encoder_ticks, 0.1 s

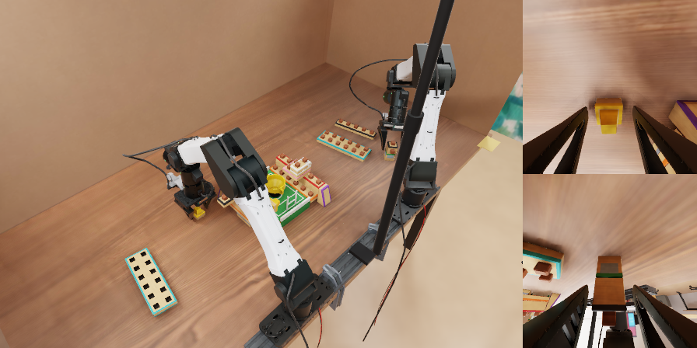R joints -45 118 74 -77 -2 4, 177 -416 49, -32 38 -87, -76 -65 0, 59. L joints -3 130 96 -55 -1 -3, 427 237 18, 0 0 -100, 3 -100 0, 59. Camera -251 601 912, 52 -48 -70, -68 -73 0
1539,3391,2896,1177,2024,2090,59,2017,3530,3135,1419,2040,2010,59

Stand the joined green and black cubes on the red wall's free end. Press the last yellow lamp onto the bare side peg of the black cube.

1539,3391,2896,1177,2024,2090,60,2021,3529,3133,1421,2046,2013,60
